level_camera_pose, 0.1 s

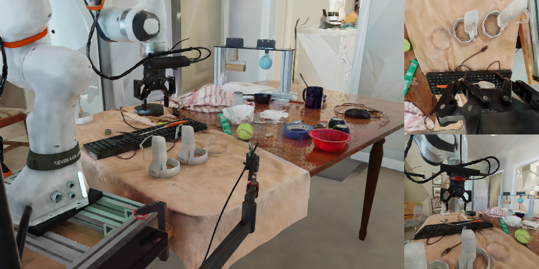R -155 334 1192, -1 100 -1, -81 -1 -59, 76. Camera 492, 0 34 94, 100 0 0
R461584548499600499419499441076

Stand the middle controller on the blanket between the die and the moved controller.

R469582539500600500430500429075
